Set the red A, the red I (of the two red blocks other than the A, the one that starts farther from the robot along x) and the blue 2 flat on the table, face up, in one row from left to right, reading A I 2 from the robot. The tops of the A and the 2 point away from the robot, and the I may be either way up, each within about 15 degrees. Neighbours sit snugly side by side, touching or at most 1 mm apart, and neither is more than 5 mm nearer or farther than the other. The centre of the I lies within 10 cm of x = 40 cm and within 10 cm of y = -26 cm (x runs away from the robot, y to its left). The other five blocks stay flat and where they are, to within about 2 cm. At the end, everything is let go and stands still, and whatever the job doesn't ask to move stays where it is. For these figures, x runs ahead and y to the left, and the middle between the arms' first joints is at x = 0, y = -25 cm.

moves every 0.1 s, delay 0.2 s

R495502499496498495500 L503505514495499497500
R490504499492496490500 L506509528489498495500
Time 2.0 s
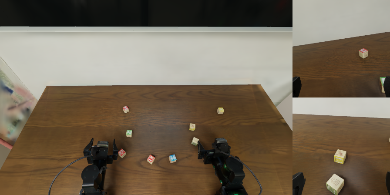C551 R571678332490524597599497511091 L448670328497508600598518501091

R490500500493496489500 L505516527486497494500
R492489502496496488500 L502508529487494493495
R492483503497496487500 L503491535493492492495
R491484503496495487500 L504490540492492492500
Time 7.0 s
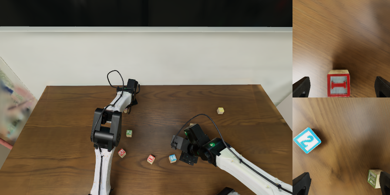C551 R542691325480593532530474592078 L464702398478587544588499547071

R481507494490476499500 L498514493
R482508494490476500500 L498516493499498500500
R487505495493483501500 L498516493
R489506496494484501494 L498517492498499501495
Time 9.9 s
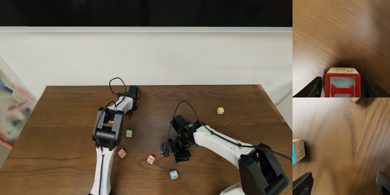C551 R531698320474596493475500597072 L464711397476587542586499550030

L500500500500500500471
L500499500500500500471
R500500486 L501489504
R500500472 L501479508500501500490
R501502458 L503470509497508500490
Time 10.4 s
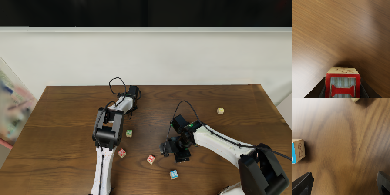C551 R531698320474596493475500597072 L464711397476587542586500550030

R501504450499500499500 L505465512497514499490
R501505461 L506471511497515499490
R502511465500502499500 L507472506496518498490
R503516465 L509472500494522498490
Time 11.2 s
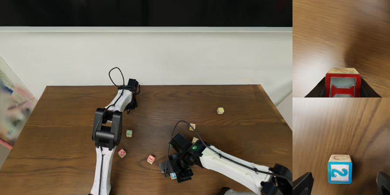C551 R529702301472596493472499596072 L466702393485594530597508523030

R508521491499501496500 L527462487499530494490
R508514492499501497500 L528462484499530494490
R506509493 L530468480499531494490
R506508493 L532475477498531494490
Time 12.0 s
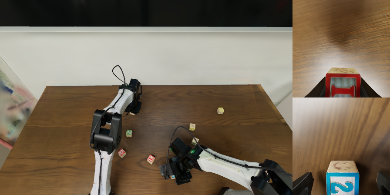C551 R531709299474596492473501596072 L477698382504598520595502470030

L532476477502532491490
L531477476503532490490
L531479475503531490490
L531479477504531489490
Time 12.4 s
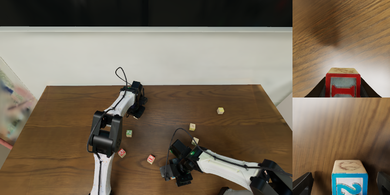C551 R532710299475596492474501596072 L484698375514598514583496444030

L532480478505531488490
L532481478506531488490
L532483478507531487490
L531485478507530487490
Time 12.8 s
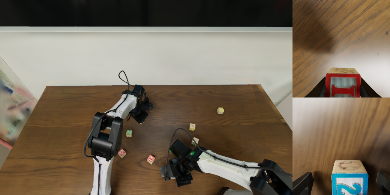C551 R532710299475597492474501596072 L490699368523597508564491423030

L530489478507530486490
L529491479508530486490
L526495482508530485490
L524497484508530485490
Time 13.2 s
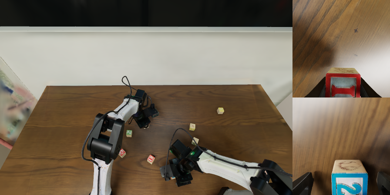C551 R532710299475596492474501596072 L496702362532595503540490409030

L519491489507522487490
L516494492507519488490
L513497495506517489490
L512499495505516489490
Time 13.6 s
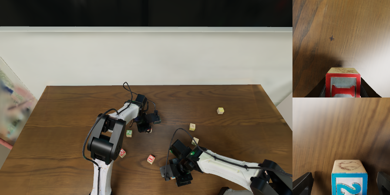C551 R531710299475596493474501596072 L500706359540592500518492402030

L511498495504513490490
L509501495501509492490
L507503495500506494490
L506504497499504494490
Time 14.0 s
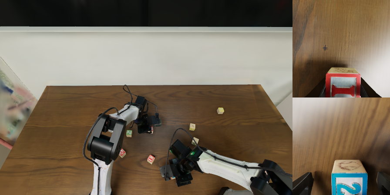C551 R531710299475596493474501596072 L502708359545589500506497400030

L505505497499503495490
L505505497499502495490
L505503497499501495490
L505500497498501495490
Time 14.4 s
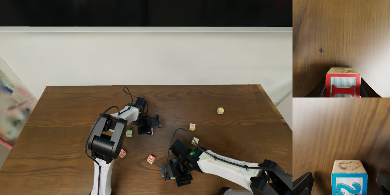C551 R531710299475596493474501596072 L502711359545589500504498400030

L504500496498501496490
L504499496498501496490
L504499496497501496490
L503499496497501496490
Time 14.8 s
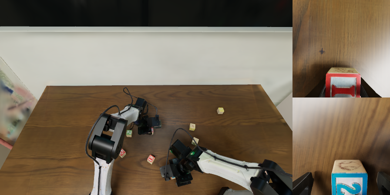C551 R531710299475596493474501596072 L503711359546589500503498400030

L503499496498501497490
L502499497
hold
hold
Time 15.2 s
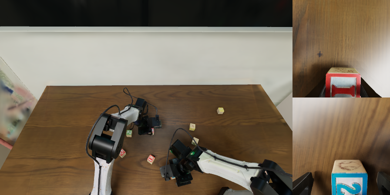C551 R531710299475596493474501596072 L504711358548588499503497400030

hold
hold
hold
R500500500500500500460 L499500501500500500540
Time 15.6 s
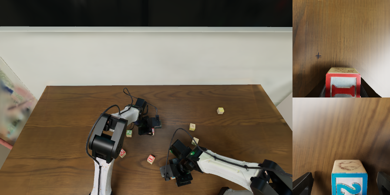C551 R531710299475596493474501596072 L504711358549587498502497400030

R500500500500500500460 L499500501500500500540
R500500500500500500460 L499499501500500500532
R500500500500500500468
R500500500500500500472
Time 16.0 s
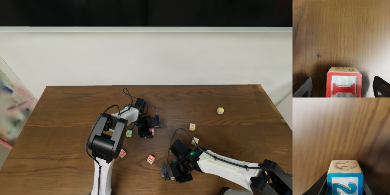C551 R531710299475596493474501596029 L504711358549587498502497400069

R500500500500500500472
R500500500500500500472
R498493501 L502492504
R496487503 L504485507
R494478506 L506473512
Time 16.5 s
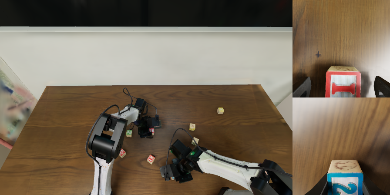C551 R531710299475596493473500596029 L503711357549587497502495400070

R489470512 L508463516504499499500
R486465518503502502490 L499457508503493501500
R487463520503503502490 L490452500502487504500
R489467524502504502490 L478455492502483506500
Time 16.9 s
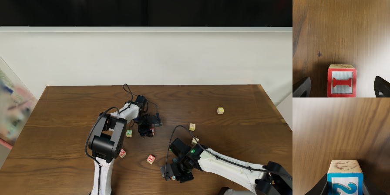C551 R531704299476597491473503596029 L504705357547588494503491400070

R490470528502505502490 L471459490504480507500
R492475529502505502490 L466473485502481507500
R492482533501504501490 L463485480499480508500
R492486536500504500490 L462490477499480508500
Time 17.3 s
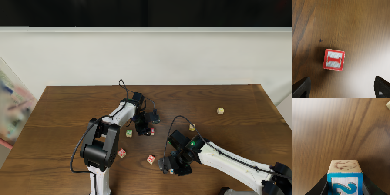C551 R528695305475597493476501597029 L497695353544590500519491402070

R492489536500504500490 L463491478500481508500
R492491538501503501490 L463491479501481508500
R492493541501503501490 L462493479501480508500
R493494540500503500490 L463495479501481508500
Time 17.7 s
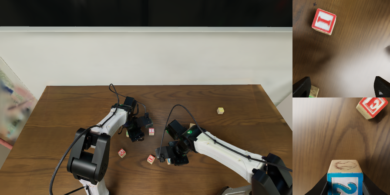C551 R526692314475597494481501598029 L486694344537593503536488407070

R492496541500503500490 L463497480502480508500
R492497543500504501490 L462500479503480507500
R493498541500504501490 L464502481503481507500
R493500542500504500490 L467504485504482507500
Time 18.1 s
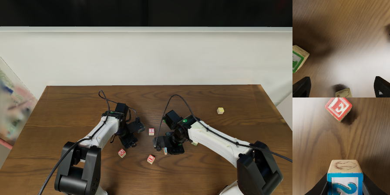C551 R523692326475597495484501599029 L475695334530595506553488416070

R492501545500504501490 L470506487504483507500
R494502541500503501490 L474505489504485506500
R495505540499504500490 L478504492504487505500
R495506538499503500490 L483503496504490505500
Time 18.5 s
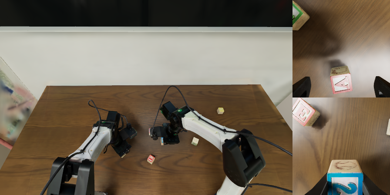C551 R520693339474597497489500599029 L466698327524596510566491426070

R494508537500503501490 L485502497504491504500
R498505526 L489500500504494504500
R499505522499502501490 L492497502504495503500
R499505522500502501490 L494496504505497503500
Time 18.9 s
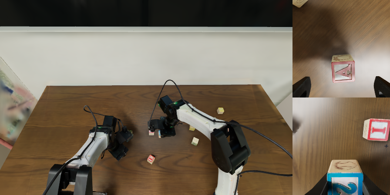C551 R517695348475597497491501600029 L462700325522597511572492431070

R499507522 L495495504505497503500
R500508519499502500490 L495495504504497503500
R500505518 L495495504504497502500
R500505517 L496496503503498502500
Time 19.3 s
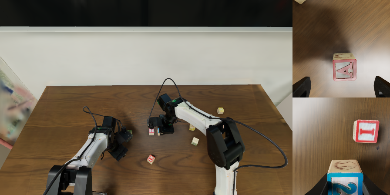C551 R516697352475597497492501600029 L462700325521597513572494431070

R501505516500503501490 L497498501
R502506516
R501507516
R501505516
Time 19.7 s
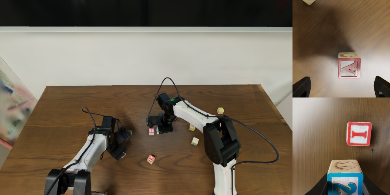C551 R516698354475597497493501600029 L461699326519597516574497432070

R501503514
R501501513
R501500512
R501501511
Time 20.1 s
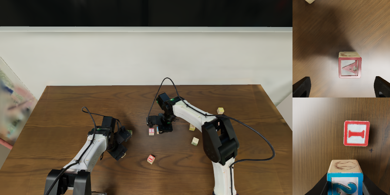C551 R516699355475597497493501600029 L461699326518597516574497433070

R501501511
R501501509
R500501505
hold
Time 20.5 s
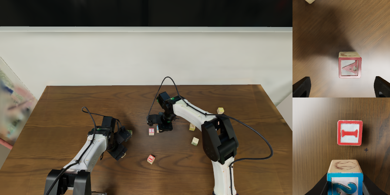C551 R516699357474597498495501600029 L461699326518597516574497433070

hold
hold
R500510500500501500490 L504505498
R500520500 L507509497500499500500
R502521497 L507509495
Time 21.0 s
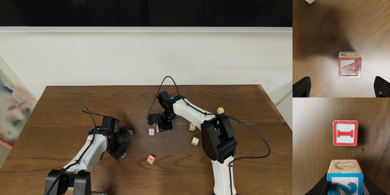C551 R515699359473596499495500600029 L461700326518597516574497433070

R504526490495502497490 L506511496499498500500
R504526489495503497490 L504513499
R503524490496503498490 L504513498
R501520488496502497490 L503514497
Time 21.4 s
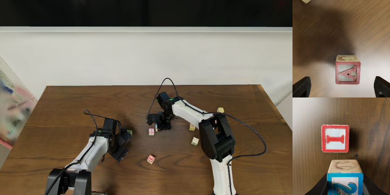C551 R514704361472596501495497600029 L462703326519596518575498434070

R499516488496502497490 L503515497497499501500
R497513489496502498490 L503516497496499501500
R497512490497501498490 L503514496496500501500
R497510490497500498490 L502513496497500501500
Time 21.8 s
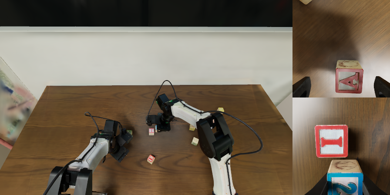C551 R514707361472596500498499600029 L463706326519596520576498435070

R497508490498500498490 L502513497497501501500
R497507490 L502513497497501501500
R497506490 L502511496496501501500
R498506490498500498490 L502508495497501501500
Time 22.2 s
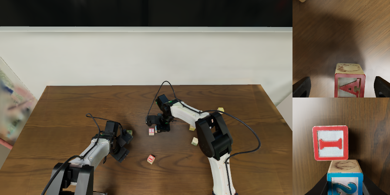C551 R514708361472596500498499600029 L463708327519596520576498435070

R500506491498500498490 L502507496497501501500
R502505494 L502506496497501501500
R503503496 L502505497
R502501498 L502505497
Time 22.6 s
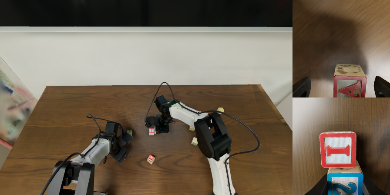C551 R513709359473596499498501600029 L463709326519596519576498435070

L502504498
L501502499
hold
hold
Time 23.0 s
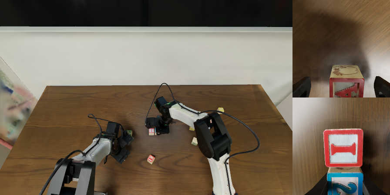C551 R513710358474597498498502600029 L463710325518597517576497435070

hold
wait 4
R500499501500500500540 L500499501500500500460
R500498501500500500540 L500499501500500500460
R500498501500500500532 L500499501500500500460
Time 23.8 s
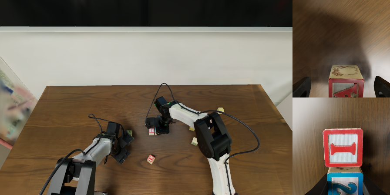C551 R513710358474597498498501600038 L463710325518597516576497435050

L500499501501500500469
L500499501501500500471
L500499501500500500471
L500499501500500500471
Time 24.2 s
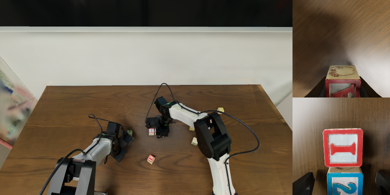C551 R513710358474597498498501600070 L463710325518597516576497435030

R498491504 L501492504
R496484507 L502485507
R493473511 L503477511502502500490
R492466513503500502500 L504473513503505500490
R499459508 L505469514503510500490
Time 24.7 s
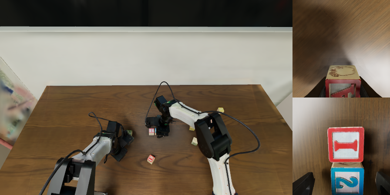C551 R513706358475597497498503600070 L463707325518597514576495435030

R506453504 L507466515504514500490
R518454502503500502500 L510469517504516500490
R527455505506499503500 L513474517504517499490
R535460506506499503500 L515480516503517499490
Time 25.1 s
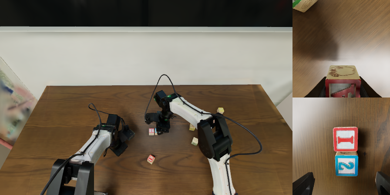C551 R514696357477597494498506600070 L465698329518598512570496428030

R541472502504499503500 L516486515501516499490
R543485496503498502500 L518489516501515498490
R545494491 L519491517501515498490
R534497491500497501500 L515493513501512498490
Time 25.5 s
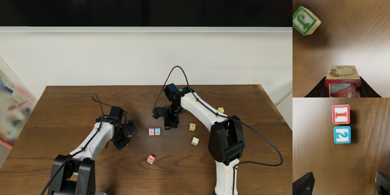C551 R527686358475597499500501600070 L468693334518598510559498419030

R534497492500497502500 L516495514501513498490
R537498491500497502500 L517497515500513498490
R543498489500497502500 L521497518500515497490
R531497492501497502500 L516498513501512497490
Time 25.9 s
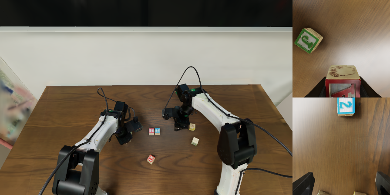C551 R539686356476597499500501600070 L472692339519598508549498413030

R530497491501497503500 L519499516501514497490
R534498490500497503500 L524501521501517497490
R528498491500497503500 L522502518500515497490
R523498493500497502500 L523505518500517497490
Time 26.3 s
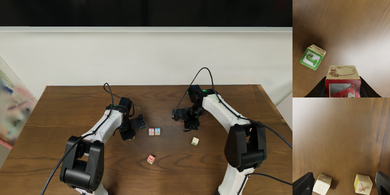C551 R550686355475597499500501600070 L477692345520598505538497407030

R516498492500497502500 L522506519500518496490
R512498492500497502500 L521506518501516496490
R510498494501498502500 L518508513500515496490
R505498495501498502500 L517507511501514496490
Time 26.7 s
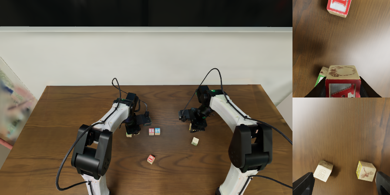C551 R557686354476597499499501600070 L483695352521598502524497403030

R502499495 L516506511501513496490
R502499495 L514506509500511497490
R502499495 L512504508500509497490
R502498497 L511504506500508497490
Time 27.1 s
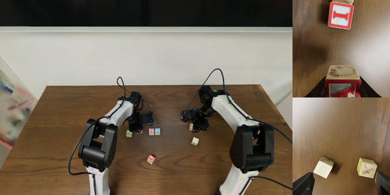C551 R558686353475597499498501600070 L487697355522598500513497401030

L510505505500508497490
L510505505500508497490
L510506505500507496490
L509504504500506496490
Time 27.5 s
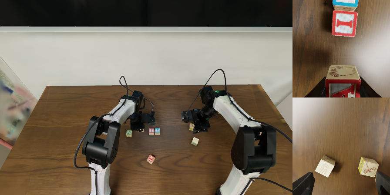C551 R558685353474597499497500600070 L488699357522598499507497400030

L508502502500505497490
L507500502500504497490
L506500502500503497490
L505500502500502497490
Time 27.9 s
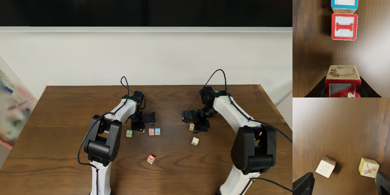C551 R558685353474596499497500600070 L489700358522597498504497400030

L505500501500502497490
L504500501500502498490
L503500501
hold
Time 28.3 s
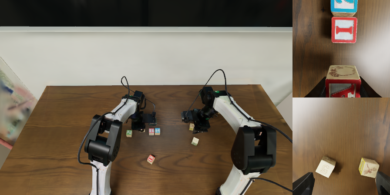C551 R558685353474596499497500600070 L490700358524597497502496400030

hold
hold
hold
L501509499
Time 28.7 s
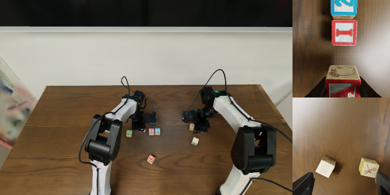C551 R558685353474596499497500600070 L491700358525597497501496400030

L502517499
L502519497
L500523491496499501490
L499523489496499501490
L499522490496498501490
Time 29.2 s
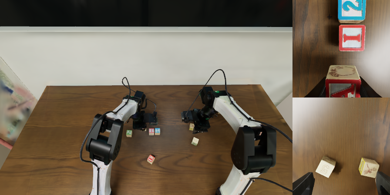C551 R558685353474596499497500600070 L492703360526597499500499400030

L498520489496498501490
L498515490497498501490
L500514490497498501490
L502513491497498501490
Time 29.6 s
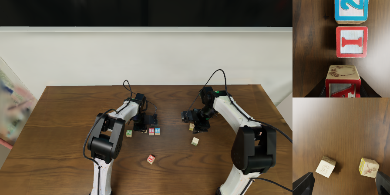C551 R558685353474596499497500600070 L493706360526597499500499400030

L503514490496498501490
L502514490496498501490
L500512491497497501490
L499510492497497501490
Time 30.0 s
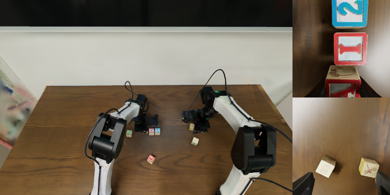C551 R558685353474596499497500600070 L494708359526597498500498400030

L497509491497497501490
L496509491497498502490
L496509491497498502490
L496509492497498501490
